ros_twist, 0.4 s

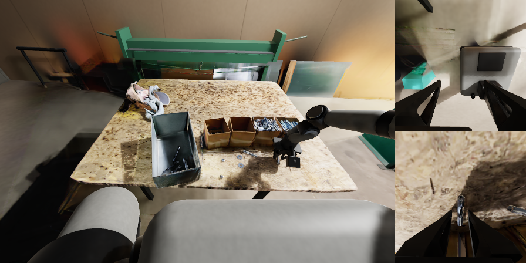R 433 -326 16, 0 0 -100, 21 98 0, 33. L 167 234 -341, 14 0 -99, 0 -100 0, 89. Base. Camera 63 60 564, 70 -1 -71, -1 -100 0

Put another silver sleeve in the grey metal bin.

right_twist: {linear: {x: -0.002, y: 0.002, z: 0.000}, angular: {x: 0.01, y: 0.00, z: 0.00}}
right_gripper: {position: 0.000}
left_twist: {linear: {x: 0.000, y: 0.000, z: 0.000}, angular: {x: 0.00, y: 0.00, z: 0.00}}
left_gripper: {position: 0.089}
cmd_vel: {linear: {x: 0.000, y: 0.000}, angular: {z: 0.000}}
